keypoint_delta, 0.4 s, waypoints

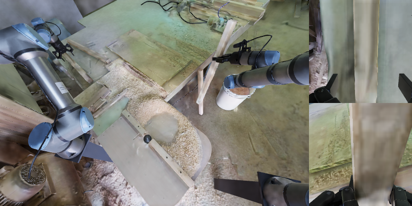R 360 623 699, -58 47 67, 81 21 55, 42. L -846 663 902, 0 100 0, 71 0 70, 87. Camera 716, -10 86 50, 99 11 0

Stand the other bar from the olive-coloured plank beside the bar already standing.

R512707507518522498479503481 L500500500502500503496500497
